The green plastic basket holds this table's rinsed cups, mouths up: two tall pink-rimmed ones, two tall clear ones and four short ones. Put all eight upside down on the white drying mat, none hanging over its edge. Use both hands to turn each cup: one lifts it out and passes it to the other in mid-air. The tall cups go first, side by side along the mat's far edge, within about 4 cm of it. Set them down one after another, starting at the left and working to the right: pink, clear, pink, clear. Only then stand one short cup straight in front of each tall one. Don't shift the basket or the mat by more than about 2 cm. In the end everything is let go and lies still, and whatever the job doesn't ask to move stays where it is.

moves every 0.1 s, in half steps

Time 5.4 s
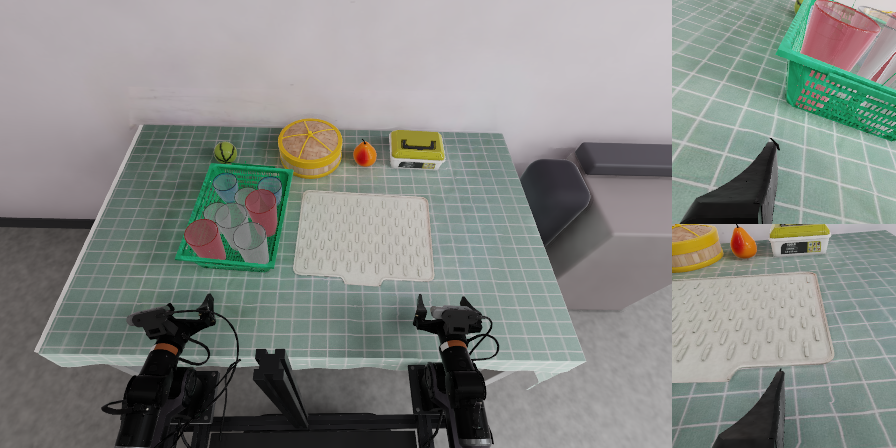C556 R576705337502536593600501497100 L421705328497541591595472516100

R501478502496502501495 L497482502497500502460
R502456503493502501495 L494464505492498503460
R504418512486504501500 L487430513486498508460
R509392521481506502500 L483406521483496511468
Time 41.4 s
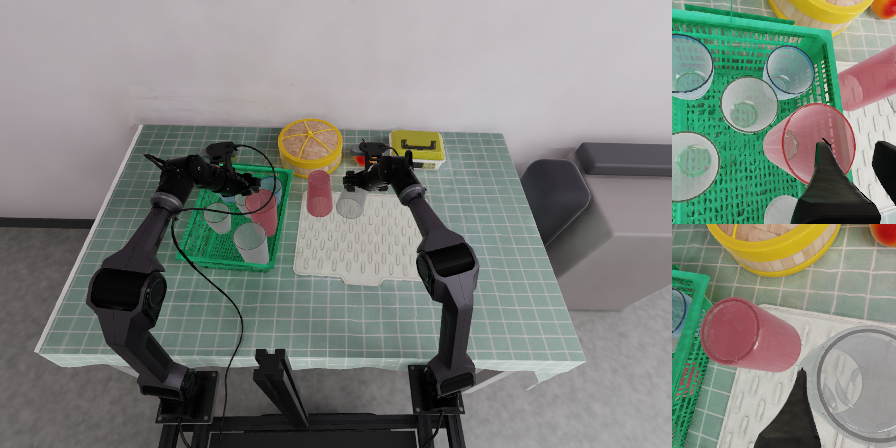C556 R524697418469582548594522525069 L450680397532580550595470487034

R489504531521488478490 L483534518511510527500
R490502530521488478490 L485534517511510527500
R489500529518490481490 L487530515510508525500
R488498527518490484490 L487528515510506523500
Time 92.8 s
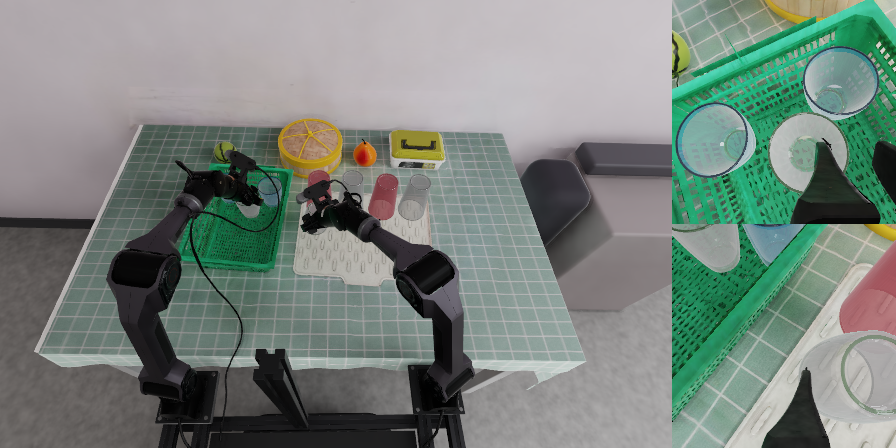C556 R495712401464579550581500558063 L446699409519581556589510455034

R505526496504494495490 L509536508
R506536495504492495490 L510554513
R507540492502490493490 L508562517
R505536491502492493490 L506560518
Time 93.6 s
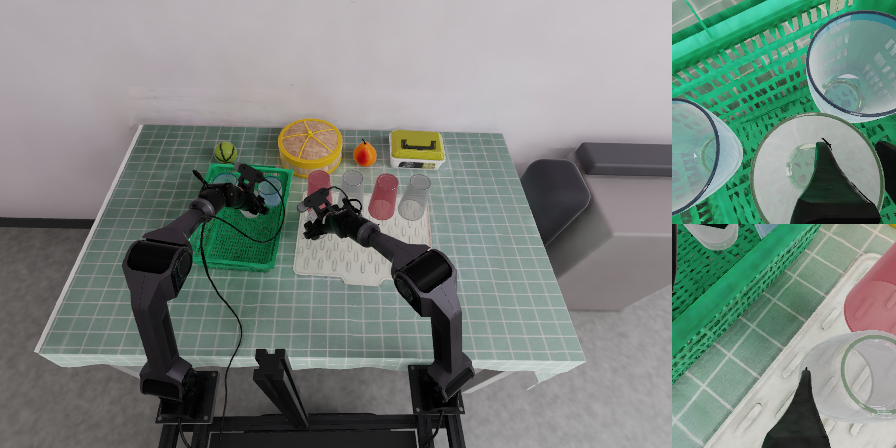C556 R496718400464578551578494563064 L447715413518581556589511455027

R502512493499498498514 L505502504502498496466
R502510493499498498512 L504498502500498497480
R504512492 L503498500500500497486
R504512492 L503498500500500497486
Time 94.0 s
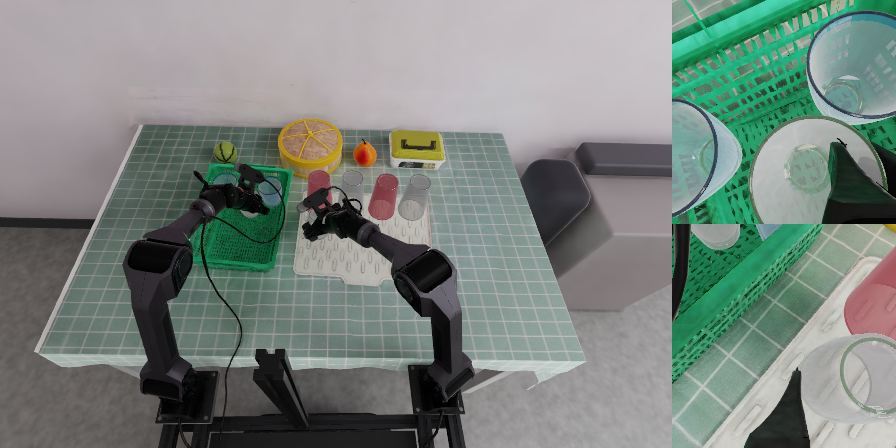C556 R495718401464577552577493563076 L447715413518581556589511455015

R504512492 L503498500500500497486
R505512491
R506502488 L502488499
R509490485 L500476497
R513468477 L501454494
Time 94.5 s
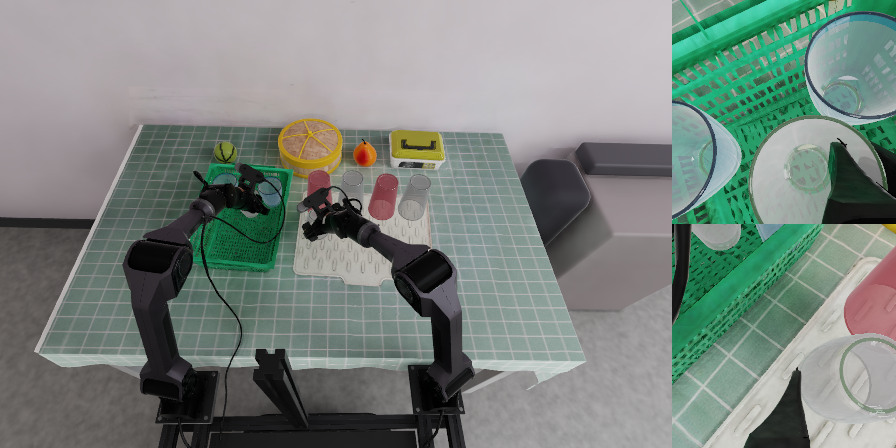C556 R495717401464577552577493563076 L447715413519581556588511455015

R518446471 L501432494
R521436468491504505500 L504412492497496492490
R522434470487508510500 L507402492499494488490
R520436474481512517500 L513404487495490481490
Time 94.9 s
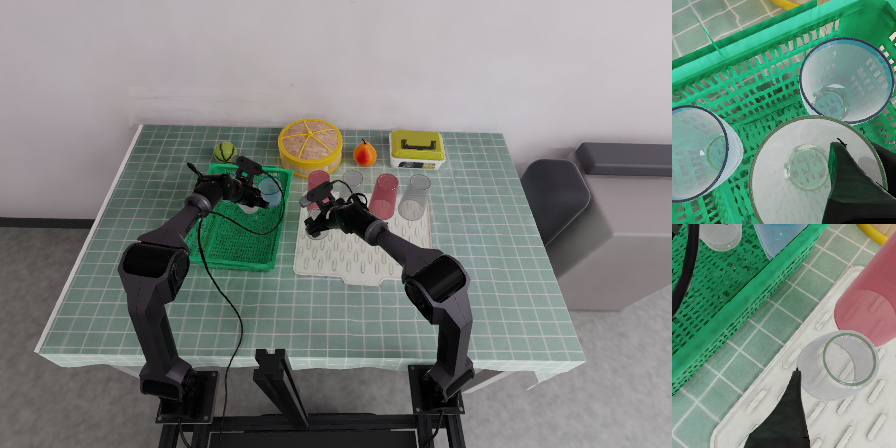C556 R498707398463578551578497562076 L448706412520582554589507456015

R516436475477516526500 L517408482492488476490
R513438475472520532508 L522412480488484469490
R512440473470522536508 L527412479486482463490
R512440473468522537505 L530412480484482459490
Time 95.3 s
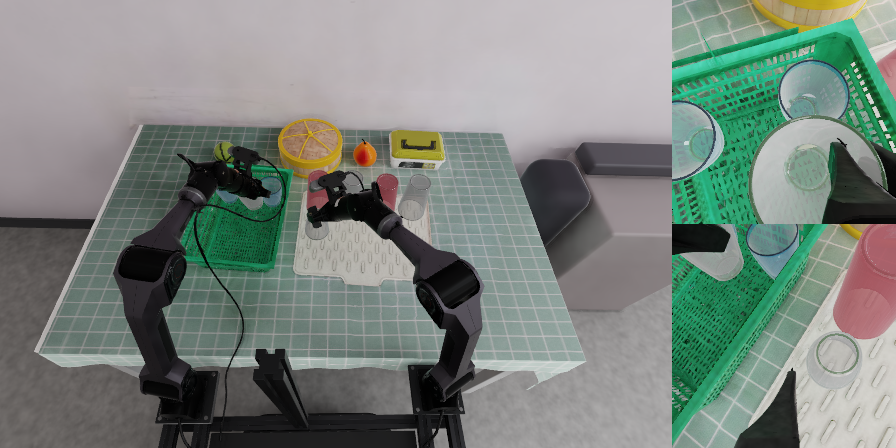C556 R500697395456577546584517552084 L453695409528582550592491463015

R510440474468522537500 L532410480484480457490
R509440475469522539500 L535410480483480455490
R509442475469522539500 L537412479483480455490
R508442474469522539500 L540414479482480453490
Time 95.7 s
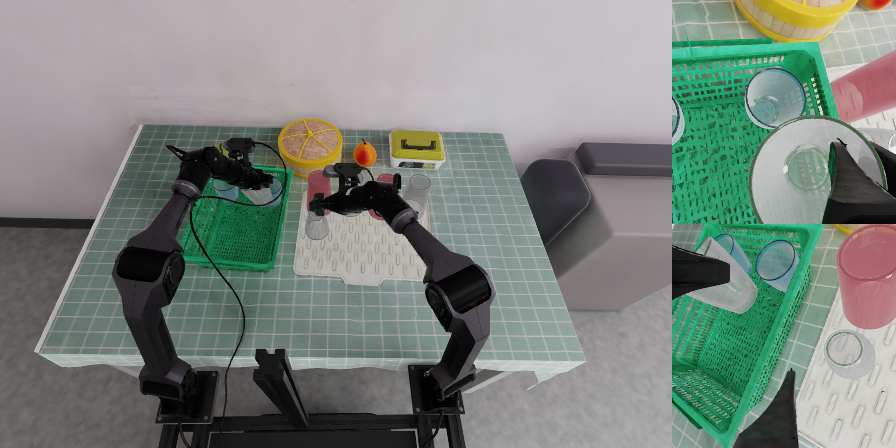C556 R502689393447573542584541535084 L458685407540580545591468475015

R506442475468520540500 L541416478483478452490
R506442475468520540500 L541416478482478451490
R506442475469520539500 L542416480482480451490
R506440475471520540500 L542414480483480452490
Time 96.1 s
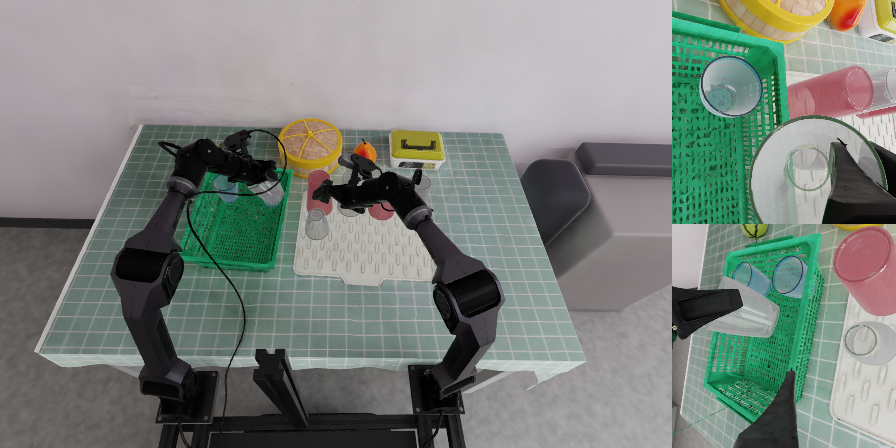C556 R503682391439569540578559519084 L464678405551575543585448489015

R506440475471520540500 L543414477483480452490
R504440476471520540500 L542418475483480452490
R504444476471520540500 L540418477483480452490
R503444475471518540500 L542420475482482451490
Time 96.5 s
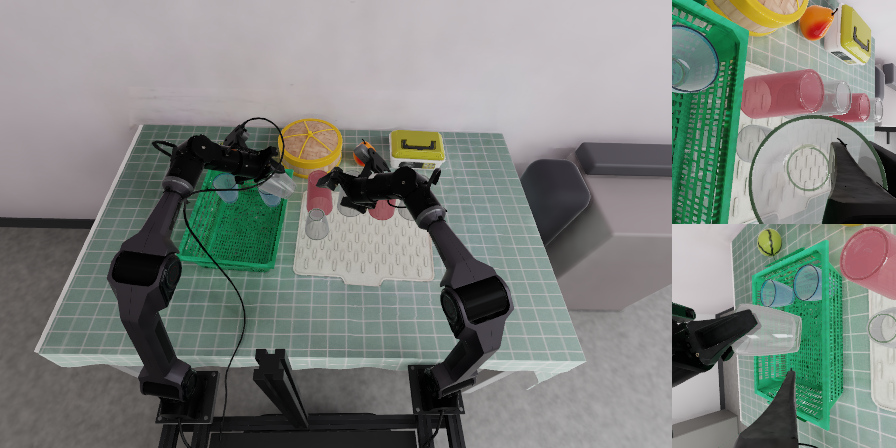C556 R505672390430559540564577497084 L471668403563565543568427508015

R503446475471518540500 L543426474482482451490
R505452474468518540500 L544430476482482451490
R505454474468518540500 L544432479483480452490
R505458474468518540500 L544432479484480454490
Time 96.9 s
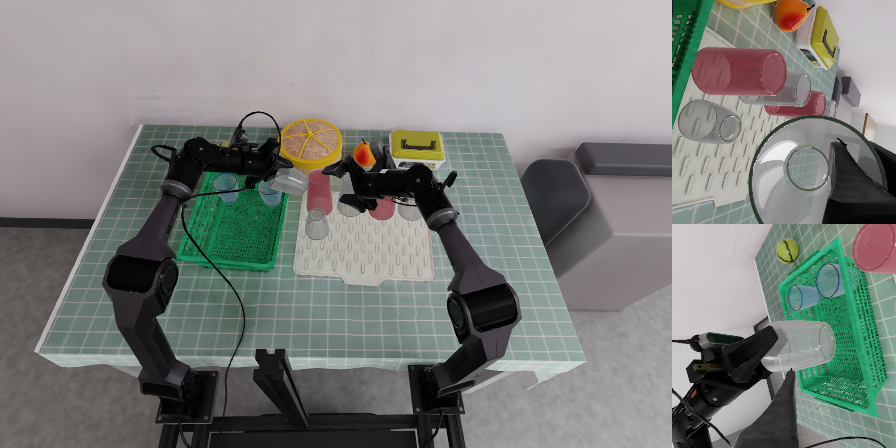C556 R505664388425551542547586480084 L477662400571555543551417522015

R503458475468518540500 L541432478484480454490
R503460478471520540500 L538434478486482455490
R504460482471520540500 L535436480487484457490
R505464484474520538500 L531442481489486460490
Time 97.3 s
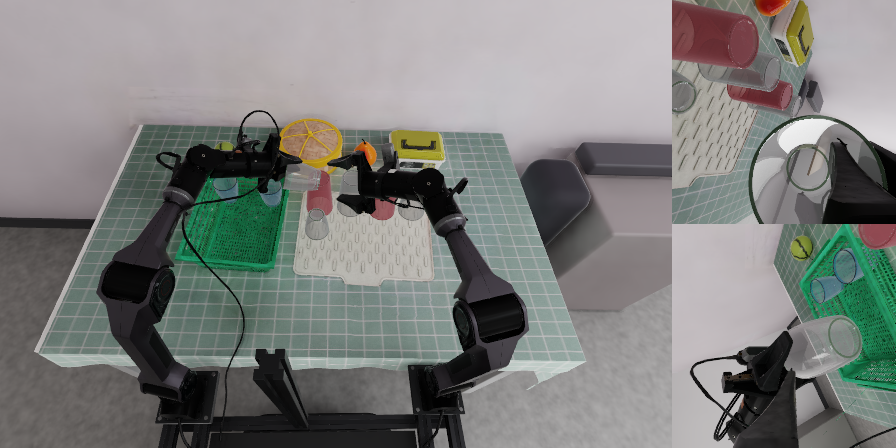C556 R506658386421542544526589462084 L483656398577544547529411536015

R505466486474518535500 L528444481490486465490
R503472488478516530500 L524450482492488471490
R503476488481512527500 L519452485495490474490
R501486489488508520500 L511460489498494481490
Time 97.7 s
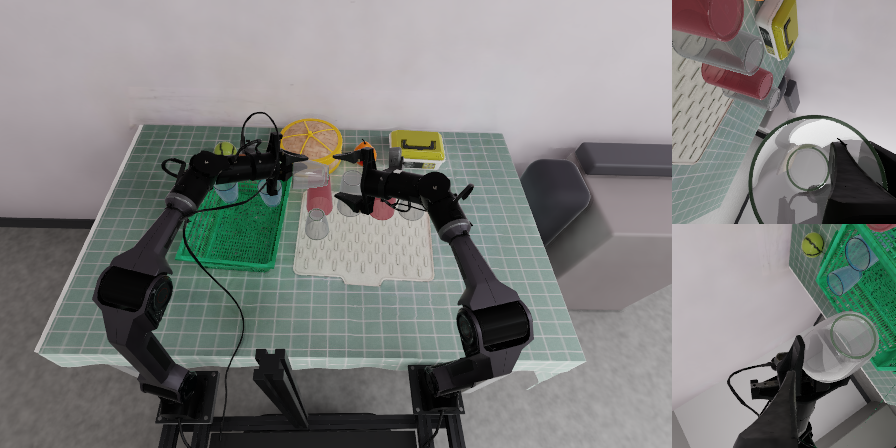C556 R506652385420534549506586450084 L487652396579535550512411543015

R500492490493504511500 L505466491500496487490
R498496491496500505500 L503470490501498492490
R498498491 L501472492502500493490
R497498490 L503472490502500493490
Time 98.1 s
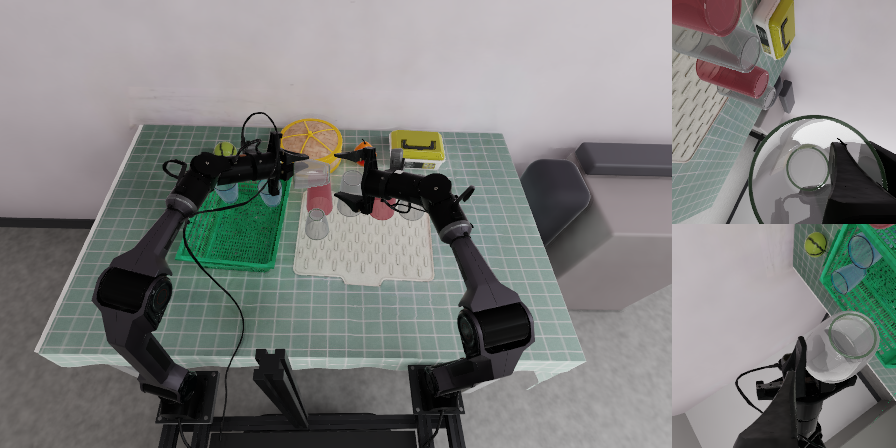C556 R506652385420533550503585448084 L488652396579534551510411544015

R497498490 L503472490504502495490
R497498490 L501472492504502495490
R497498490 L501472492504500495490
R497498490 L503472490504500495490
R497498490 L501472492504502495490
R498500491 L501472492504502495490
R498502494 L501472492504502495490
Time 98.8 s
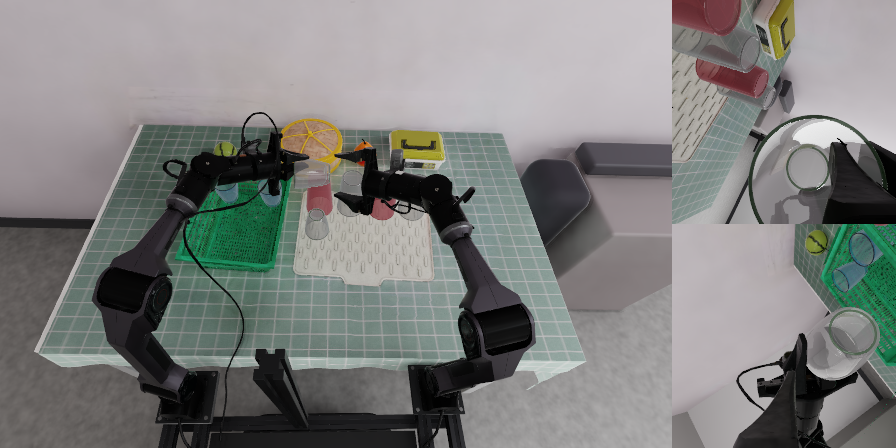C556 R506651384419532550502585448084 L488652396579534551510411544015

R499502496 L501472492504502495490
L501472492504502495490
L501472492504502495490
L501474492504502495490
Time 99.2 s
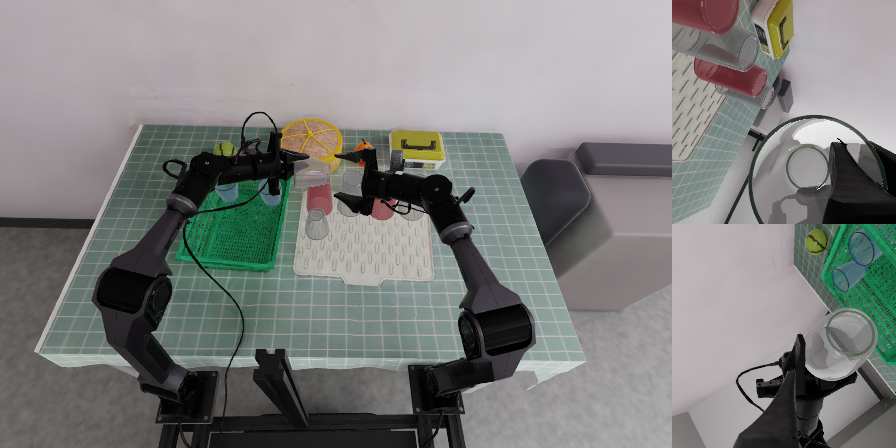C556 R506651384419532550502585448084 L488651396579533551509411544015

L501478492
L499484493
L499492496
L498494497
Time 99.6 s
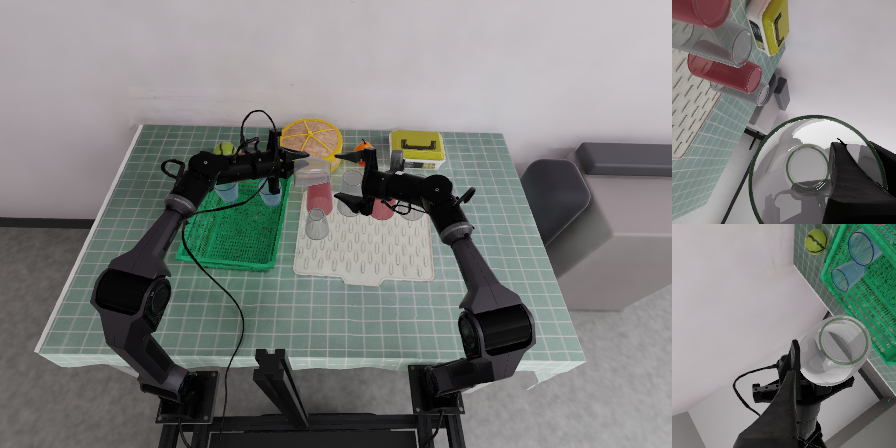C556 R506651384419532549502585448084 L488649395580532551508410543014

L499494498
L499494498
L499494498
L499496498
L498496497
L498496497
R478508514 L499496498
R458516527 L499496498
R438524541 L499496498
R429530552 L498496497
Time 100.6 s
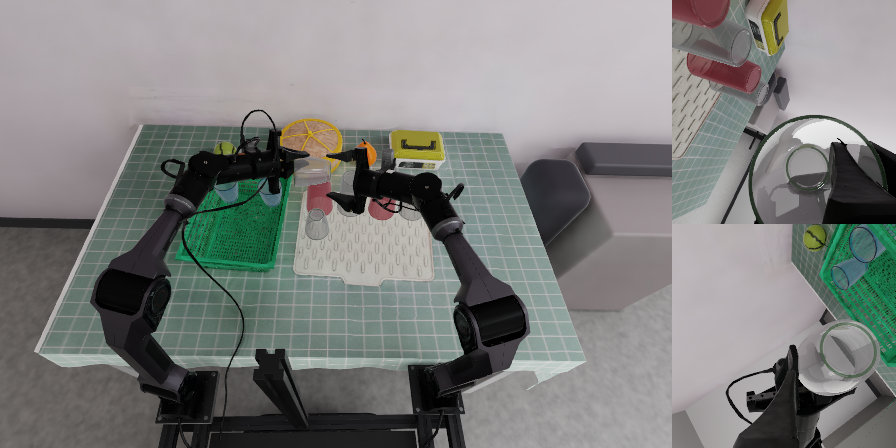C556 R500654387418533548503585447084 L488649395580532551508410543014

R443524547 L498496497
R459518535 L499496498
R476508521501502502460 L499496498
R487502515501502502460 L499496498
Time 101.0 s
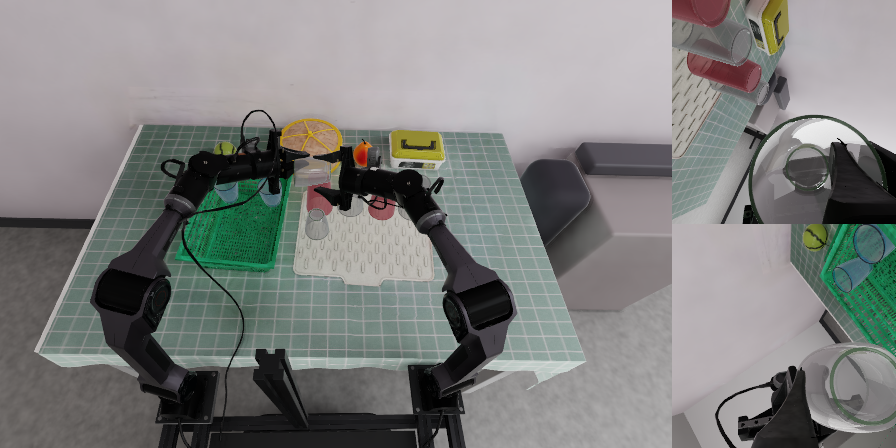C556 R494657391418532548503585447066 L488649395580532551508410543014

R491500512501502502472 L499496498
R492506509500500500482 L497496500
R492506509500502500482
R493508508500502500482
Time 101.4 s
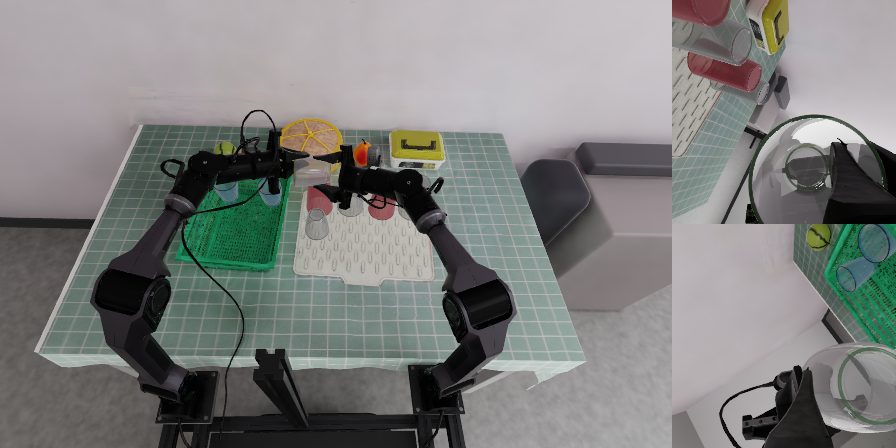C556 R494656391418532548502585448062 L488649395580532551508410543014

R493506508 L502496499502500499521
R493506508 L502496499502500499521
R493508508 L500498500500500500516
R493508508
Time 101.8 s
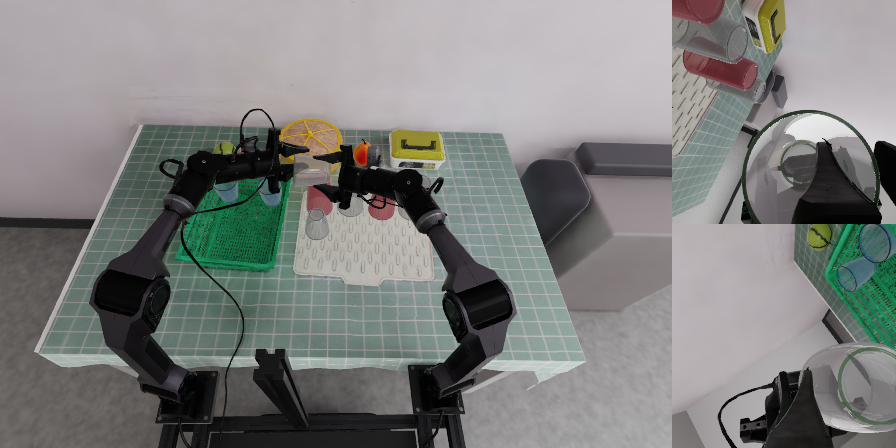C556 R494656391418531548502585448062 L488648395580530551507410543033

R493508508 L498506501
R493508508 L498506501
R493508508 L498508501
R502508509 L493506498
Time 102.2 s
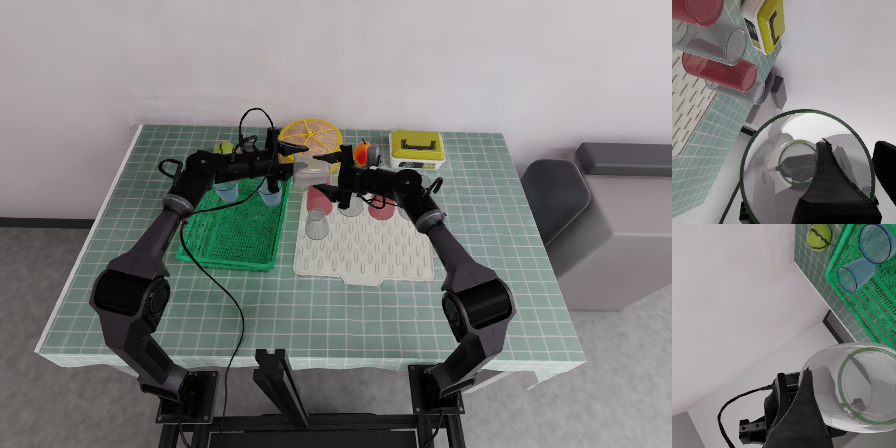C556 R494656391418531549502585448062 L488647395580530551507410543033

R511506507 L488506494
R524504504 L473504488
R535502503 L459504483
R542506503504496492490 L452512487499502508500
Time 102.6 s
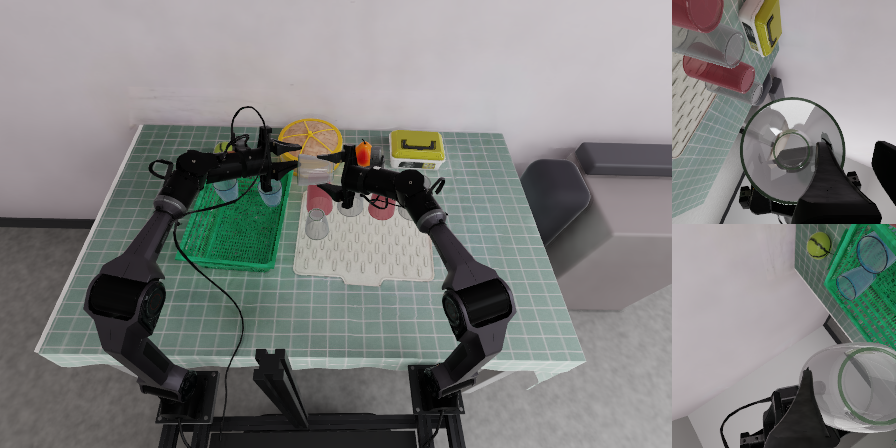C556 R497658394420532550501585448062 L483645394580530552507409541033

R539508498507492487490 L449522494499504516500
R534512494513486477490 L450536504500506523500
R531518494518482471490 L448544508502506532500
R529526498520480464490 L447550516504508538500
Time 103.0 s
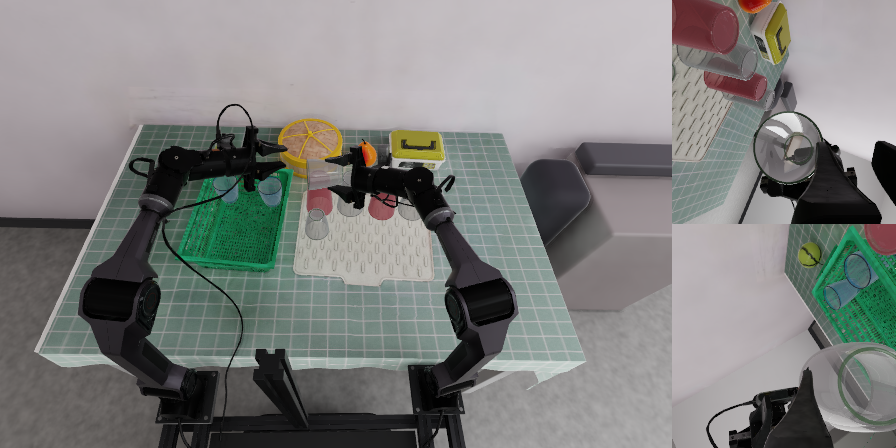C556 R502660394420537548511587452062 L476646393579535551514409540033

R528532501523478462490 L446560524503508540500
R527540502524478459490 L443572531503508546500
R526542505524478456490 L443576534502508549500
R526544505524478456490 L443578537504508550500
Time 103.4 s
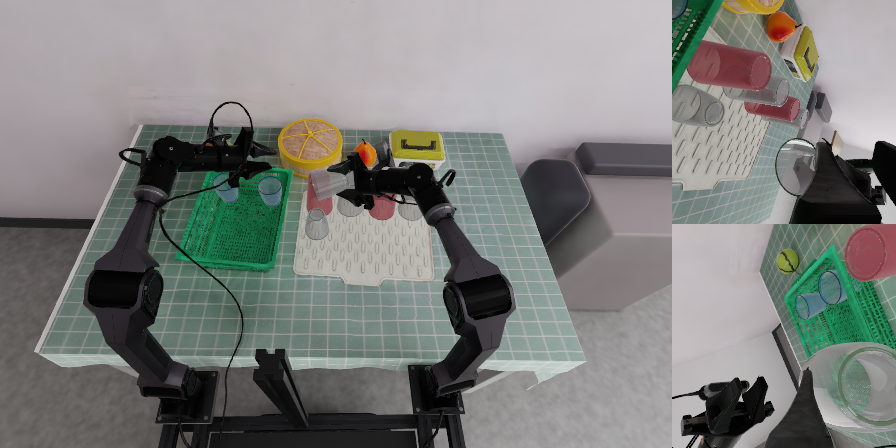C556 R506668394424549543537587467062 L466653398571550550538414534033

R528546506524478456490 L441580538503510553500
R526550505524478456490 L439582539503510553500
R525552506524478456490 L439584539504510555500
R525554506525478458490 L438584541504508555500
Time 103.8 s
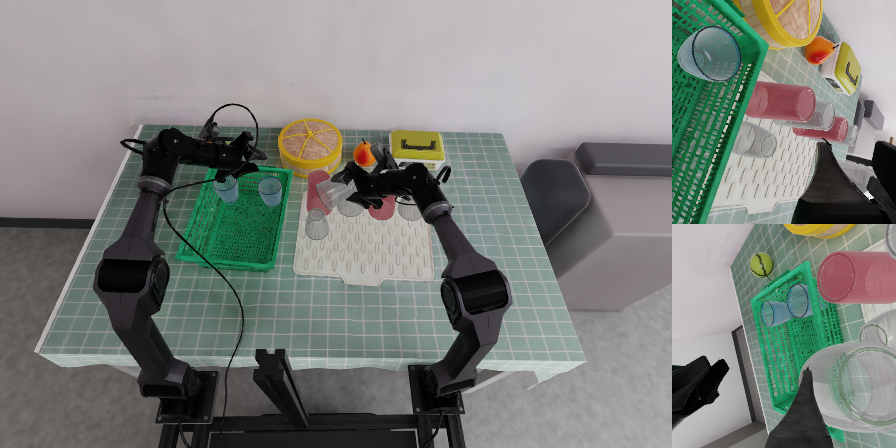C556 R511676396432560542559579483062 L458662403558565549561426527033

R522556506525478458490 L439584542504508555500
R522560506524478456490 L439582542504508555500
R522562508526478455490 L440584544504510555500
R523562510526480455490 L445582543506510554500
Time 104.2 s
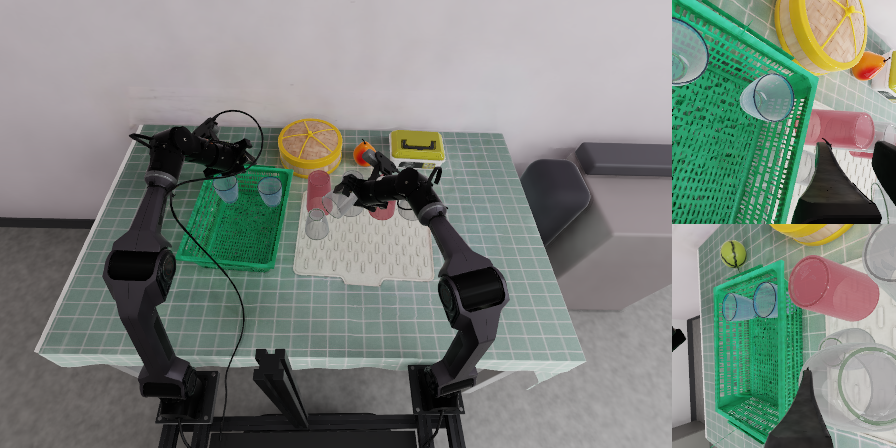C556 R514686397441569542576565501062 L448672409540577550580444521033

R523562510526480455490 L447580543507512555500
R521562511526480455490 L449578545509510554500
R521562511527480456490 L448574548512510554500
R520562512527480456490 L450570546510510553500
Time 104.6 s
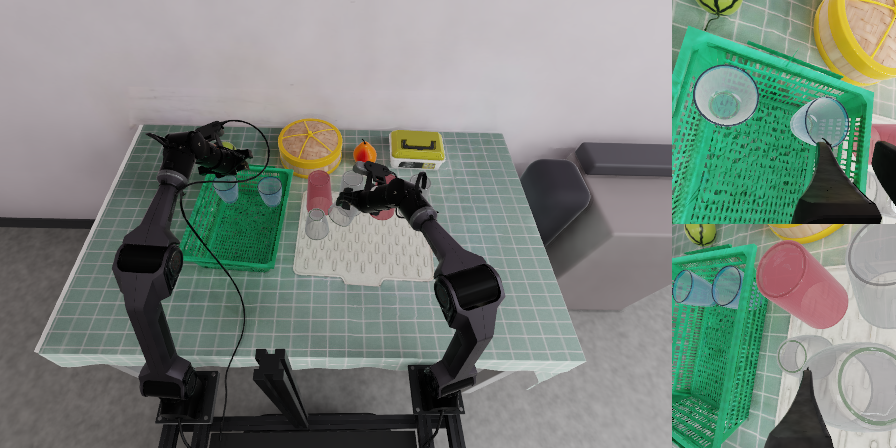C556 R517696398452575545588545518062 L440681415521583552594467513033

R518560514527480456490 L453572544509510551500
R515556513525480458490 L457574539507508548500
R511550511523480462490 L461570535506508544500
R510536510518486471490 L471558528504506535500
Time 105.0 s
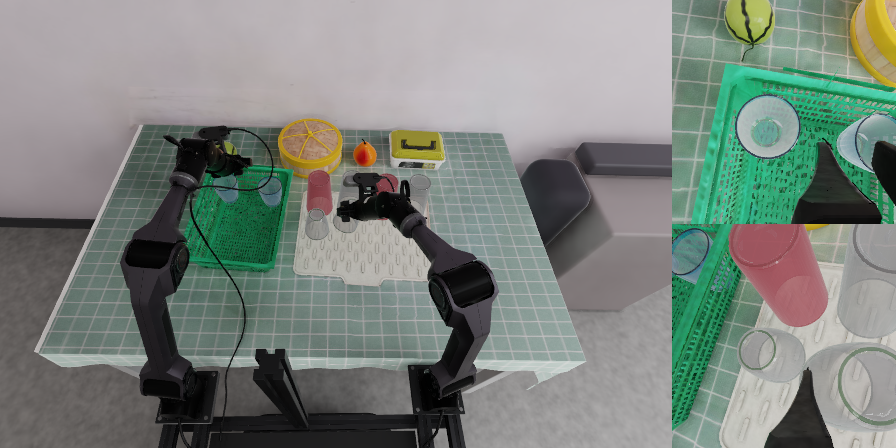C556 R519704400462578549592525531062 L435688420506583555599487509033

R507528509516488475490 L478550524504506528500
R505522509516490478490 L483544521503506523500
R506520508514490479490 L485542519502506522500
R506518508512494483490 L487542515502506519500
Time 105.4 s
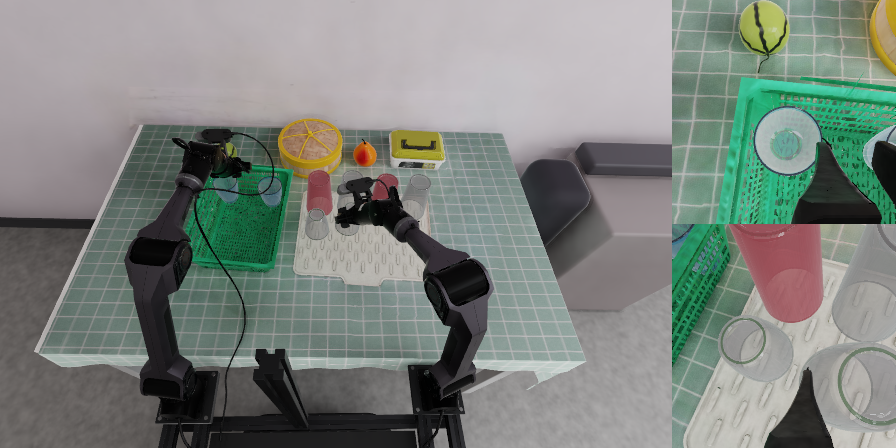C556 R520709401468579552592512539062 L431692423498582557600498506033

R505514506509494485490 L490540513501504517500
R505512506509496488490 L491538512502504516500
R504510505509496488490 L493538513501504514500
R502510506509496488490 L493538513501504514500
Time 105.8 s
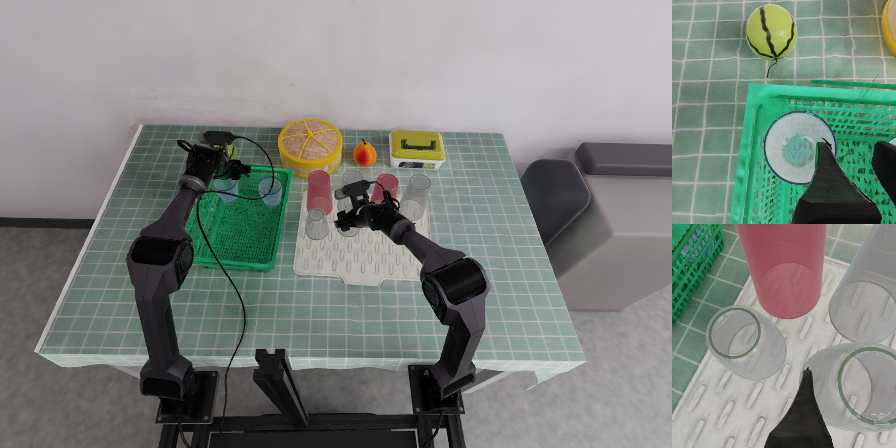C556 R520711401472579554590503543062 L429695425493581559600505504033

R502506506507498492490 L496534511499502511500
R504502505505500496490 L499530506499502508500
R502498503 L502526503
R502496503 L504522505
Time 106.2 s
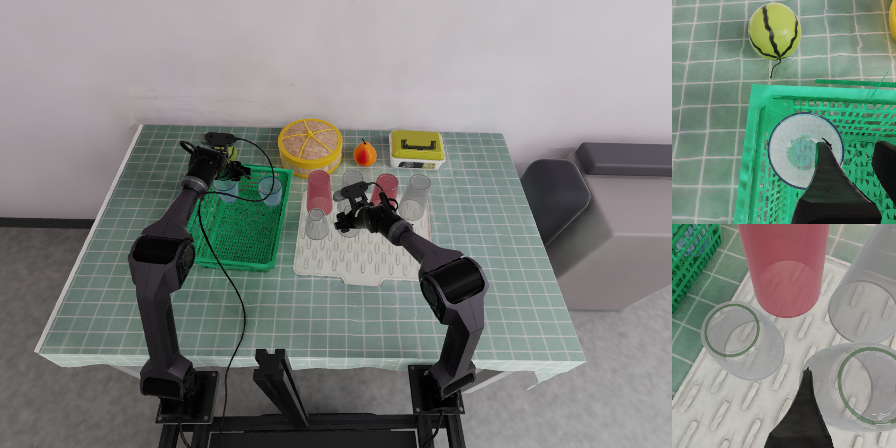C556 R520712401473579555590501543062 L428697425492580559600508503033

R502496503 L504520505
R502496503 L502520503
R502496503 L502520503
R502496503 L502520503
R501496502 L502520503
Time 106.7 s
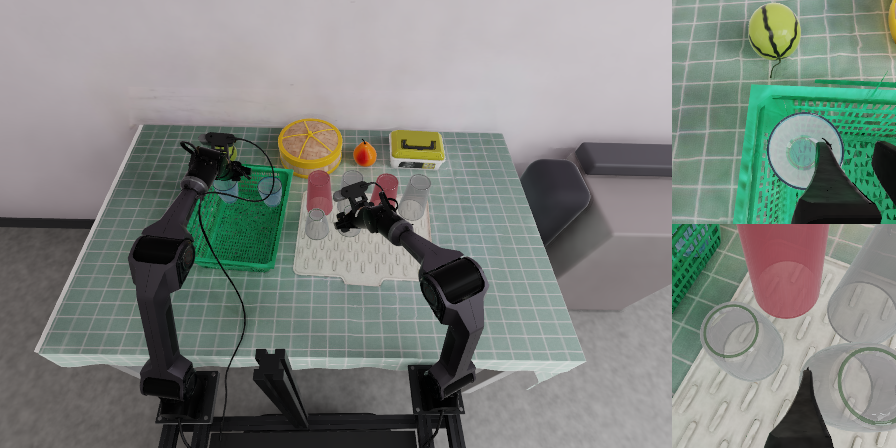C556 R520712402473579555590500543062 L429697425491580559600508503033

L501520504
L502516503
L501514502
L501510502
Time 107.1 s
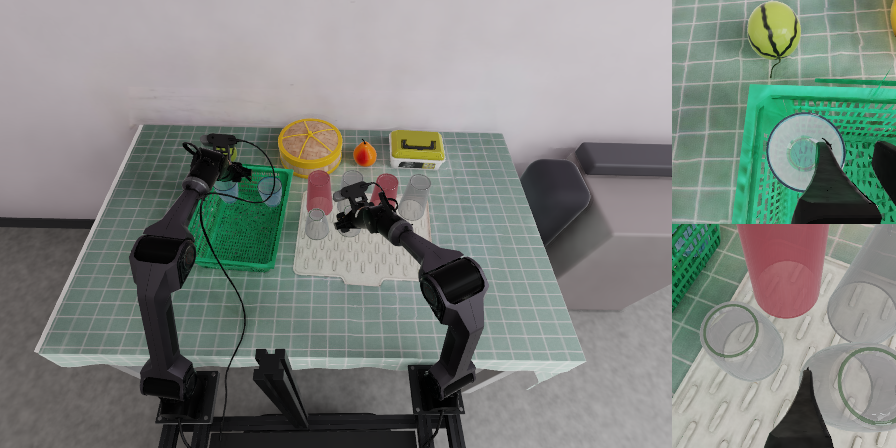C556 R520712402474579556590500543062 L429698425491580559600509503033

R501496502 L501508502
L501508502
L501508502
L501508502
L501508502
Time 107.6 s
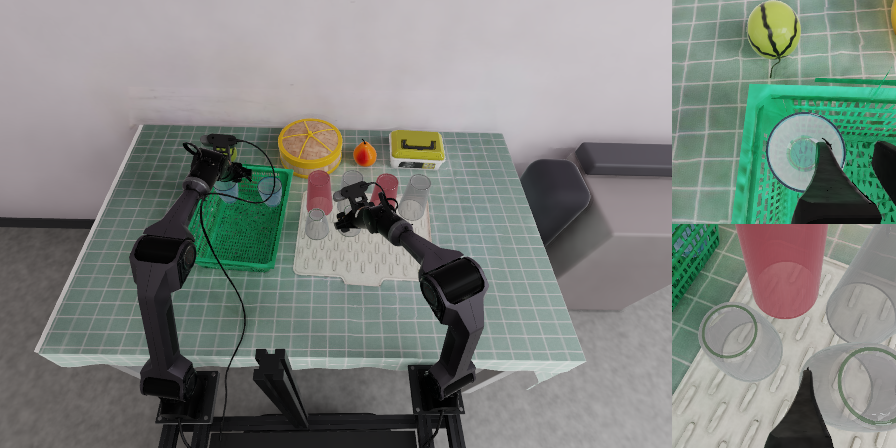C556 R520712402474579556590499543061 L429698425491580559600509503033

L501506502
L500504500
hold
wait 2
R500508500502498499490 L499518506
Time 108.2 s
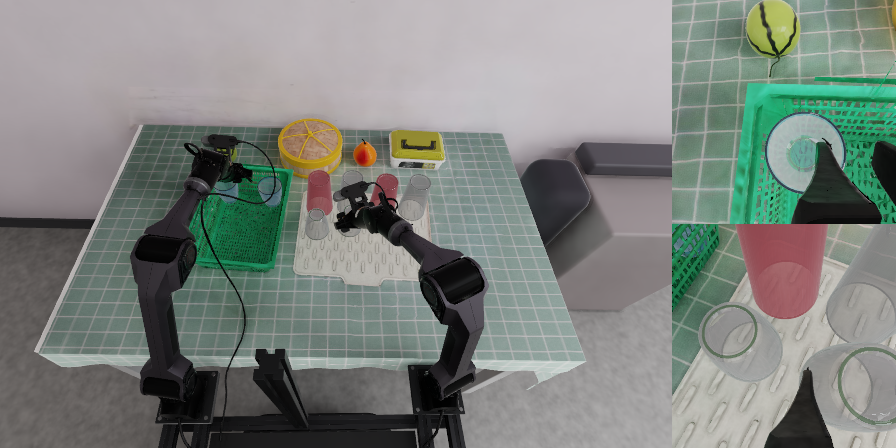C556 R520712402474579556590499543061 L429699426491580559599510503033

R500520500502496496490 L497534512
R500526500502496496490 L496552518
R500528500502494496490 L495564519
R498530501501494494490 L493564518
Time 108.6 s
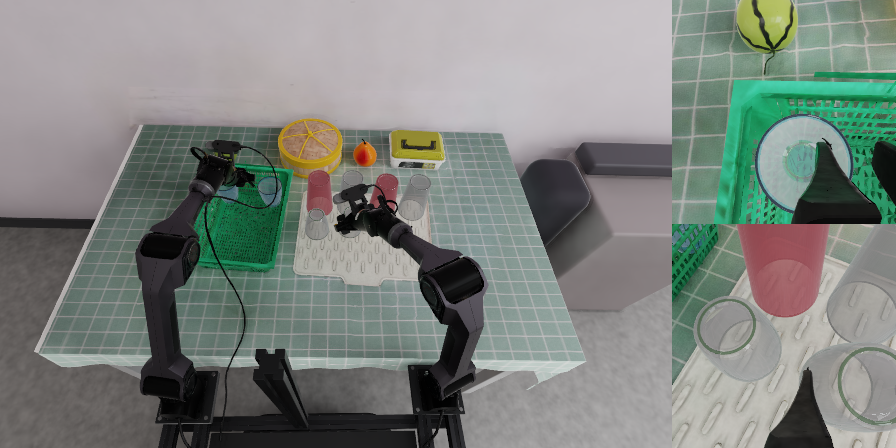C556 R520714402474578557590498544061 L429707428491581559600510502033

R497530500501494494490 L492558519
R497526500 L491540515
R500522500 L489526511
R500516500499498498516 L489512506502498499467
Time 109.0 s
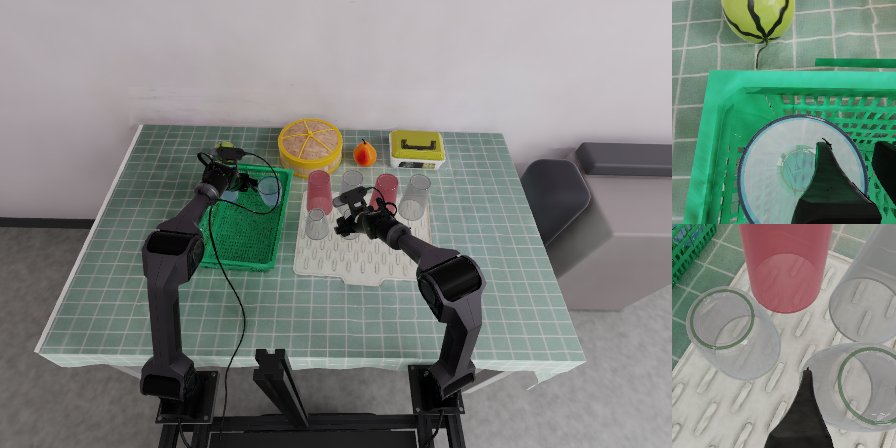C556 R520716402474578557589497545063 L430714430491581559600510502027

R500514500499498498516 L490504503500498500467
R500512500498498497513 L491502502500498500481
R500514497 L490502500500498500487
R500514497 L490502500500498500487
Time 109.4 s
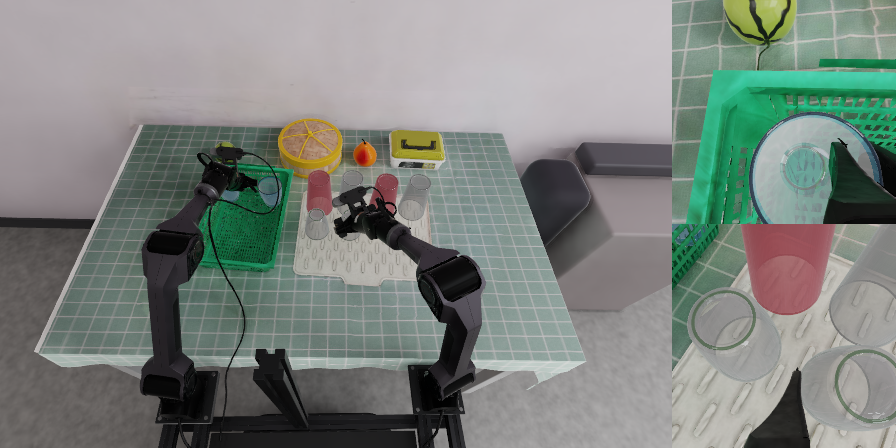C556 R520716402474577558589496546076 L429714430491580559600510502014

R500516497 L490502500500498500487
R500516497 L492502499
R502504493 L494492495
R504492489 L498482491
R509470483 L500460487
R510448477 L499436483
R509434475492502506500 L510418477498498494490
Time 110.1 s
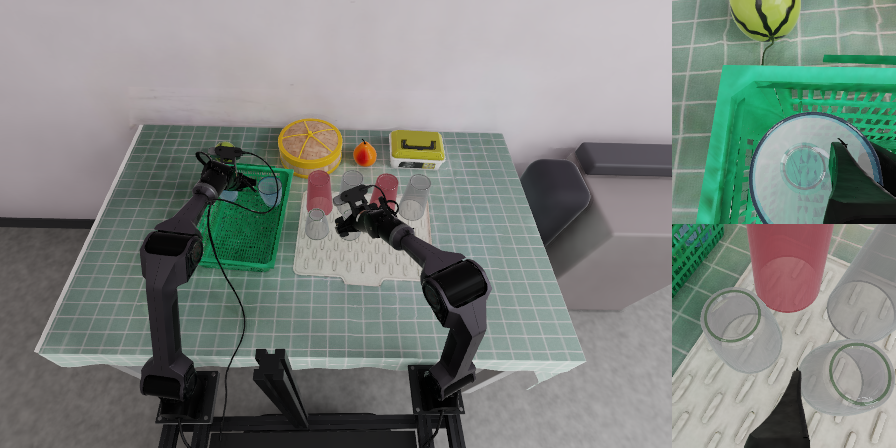C556 R521711400474578557588496547076 L429712428490581557599510503014

R507432477488506514500 L521406478499498486490
R503434478483512523500 L537404476498498478490
R501438479476514531500 L546408472496496472490
R500440480473516536508 L554412468496496465490
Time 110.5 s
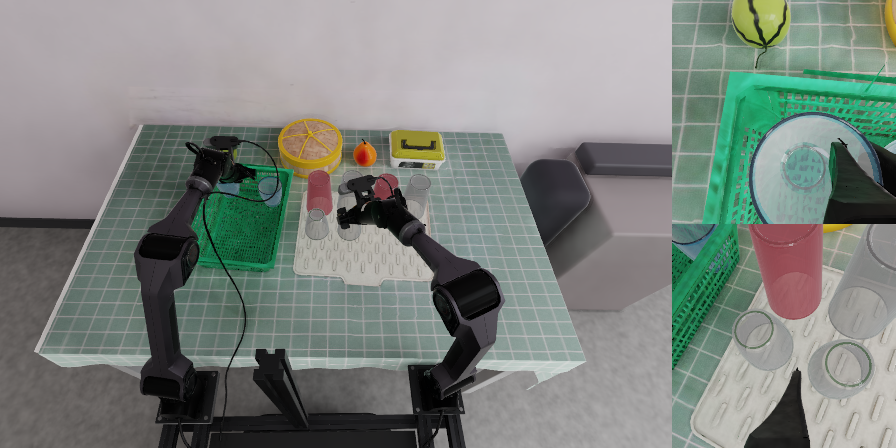C556 R521701397469578554591507542076 L432701426495583556600502506014

R497440480472516539508 L559414465495496461490
R492440481471518540505 L562414462494494456490
R490440480472518542500 L563414461493494455490
R490440480470518543500 L565414460493492452490
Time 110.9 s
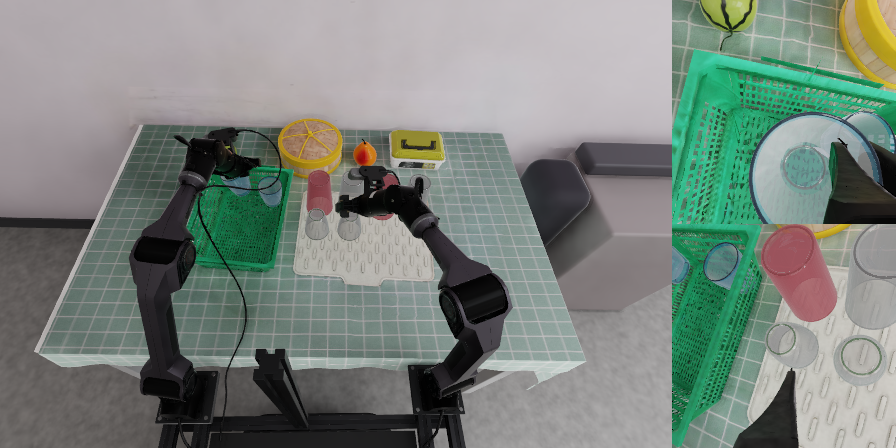C556 R520692394458577548590531530084 L440691421510584553598482510014

R488440481470518543500 L567416459494492449490
R485440481470518543500 L569416459492492448490
R485440481470518543500 L569416459491492446490
R485440481470518543500 L568416457491492446490
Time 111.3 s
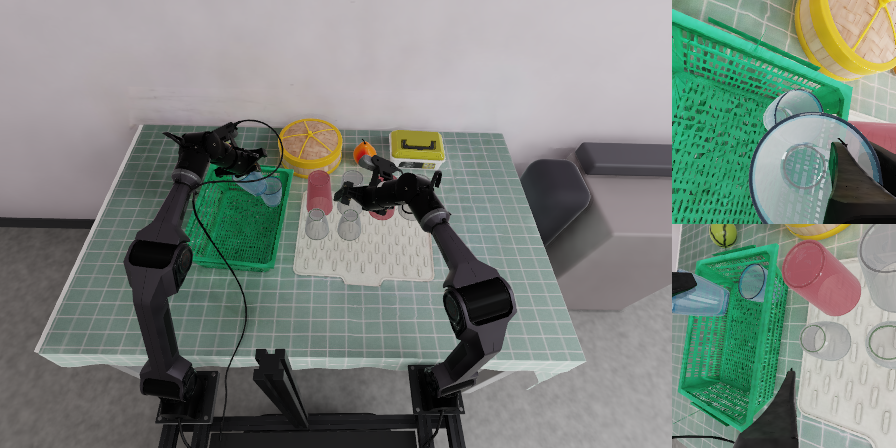C556 R517682391445572542582556511084 L453681415532581549588455518014

R484438482470516543500 L570416456494492446490
R484438482473516544500 L570416456494492446490
R482440483473516544500 L569420455491492446490
R483440485473516544500 L568424457491492446490
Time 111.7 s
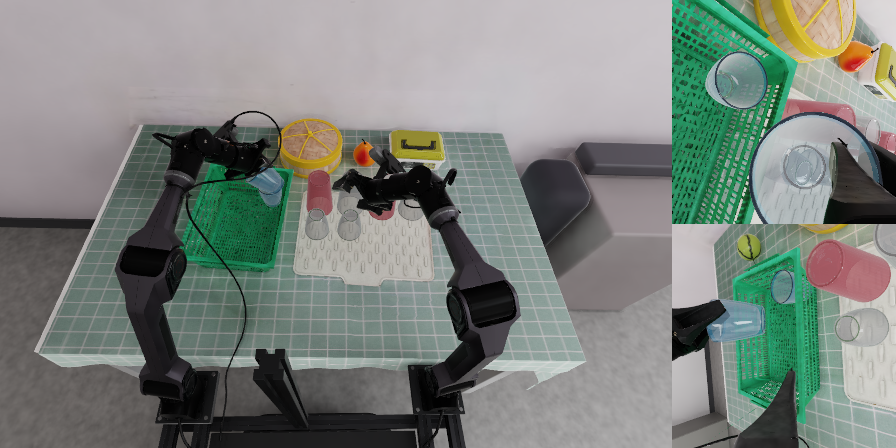C556 R514674389434564539568573494084 L462671409549573547571435527014

R483440485471516545500 L568424457493492445490
R485440484471516545500 L568424460494492446490
R485442484473516544500 L571424461496492445490
R485444484473516544500 L569424462497492447490
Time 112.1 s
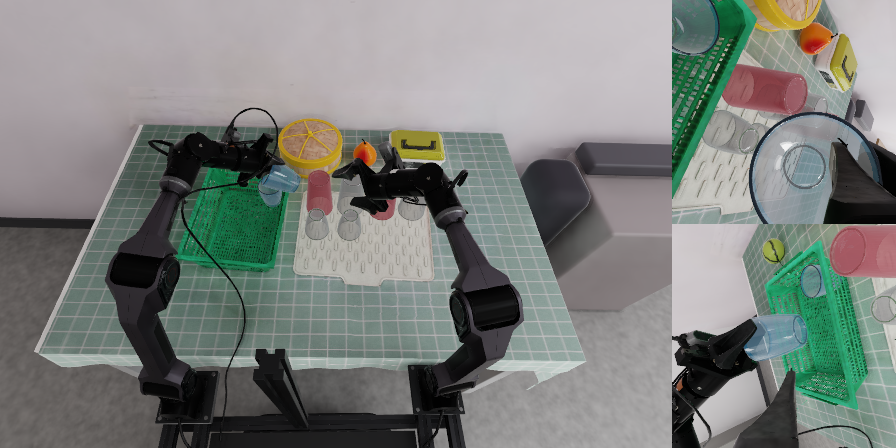C556 R511665387425554539548584476084 L472664403564560547549420535014

R486446485473516544500 L567426463495492448490
R487452487471516545500 L561428465496492450490
R490456490471518545500 L557430466496492452490
R491460495473518544500 L552434470497494457490
